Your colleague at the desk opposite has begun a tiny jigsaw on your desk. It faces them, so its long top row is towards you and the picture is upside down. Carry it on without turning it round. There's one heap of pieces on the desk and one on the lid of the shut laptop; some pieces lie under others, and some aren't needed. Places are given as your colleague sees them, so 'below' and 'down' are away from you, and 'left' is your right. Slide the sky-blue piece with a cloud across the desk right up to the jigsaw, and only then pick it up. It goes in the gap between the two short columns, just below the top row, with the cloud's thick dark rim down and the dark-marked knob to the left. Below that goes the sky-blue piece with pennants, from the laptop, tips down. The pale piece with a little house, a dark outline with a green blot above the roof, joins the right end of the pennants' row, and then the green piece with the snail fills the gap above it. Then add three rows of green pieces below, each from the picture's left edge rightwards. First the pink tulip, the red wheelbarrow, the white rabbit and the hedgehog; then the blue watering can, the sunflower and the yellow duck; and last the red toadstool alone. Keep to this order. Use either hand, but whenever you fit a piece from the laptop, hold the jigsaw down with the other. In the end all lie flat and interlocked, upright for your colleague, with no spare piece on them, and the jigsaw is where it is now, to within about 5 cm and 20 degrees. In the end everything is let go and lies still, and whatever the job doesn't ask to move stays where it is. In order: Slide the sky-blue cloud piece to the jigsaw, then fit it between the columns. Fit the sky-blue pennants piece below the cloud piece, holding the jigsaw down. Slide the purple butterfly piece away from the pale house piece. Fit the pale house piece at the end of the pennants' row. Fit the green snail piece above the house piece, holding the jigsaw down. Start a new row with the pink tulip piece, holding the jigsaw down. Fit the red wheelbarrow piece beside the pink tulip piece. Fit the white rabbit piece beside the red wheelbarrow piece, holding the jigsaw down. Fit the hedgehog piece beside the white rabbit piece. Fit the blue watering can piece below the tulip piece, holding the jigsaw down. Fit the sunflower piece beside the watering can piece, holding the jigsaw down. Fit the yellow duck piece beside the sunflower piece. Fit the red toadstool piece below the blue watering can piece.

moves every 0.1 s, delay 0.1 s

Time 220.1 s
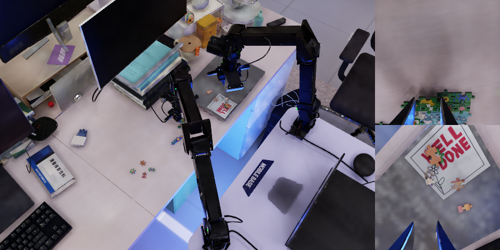C556 R538782484499600500401499484022 L498796455497600503576501565027

L501502500
L501502500
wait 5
L499500500500501500500
L498500500
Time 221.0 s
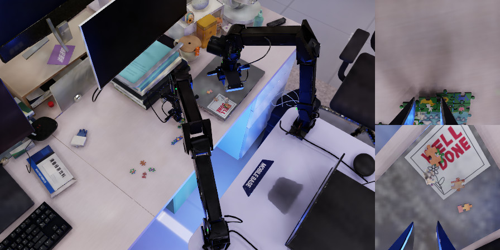C556 R538782484499600500401499484022 L498796455497600503577501564027

hold
hold
hold
hold
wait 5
